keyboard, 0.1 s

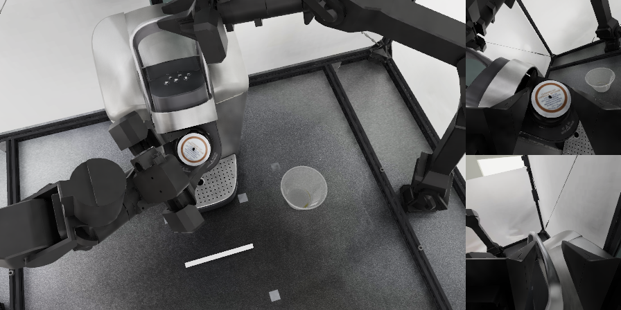R -94 405 415, -97 25 1, 6 21 98, 34. L -62 519 254, 64 30 70, 49 54 -68, 54. Camera 813, 0 90 43, 100 0 0

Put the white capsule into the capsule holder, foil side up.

L> a1 r1 w2 z10
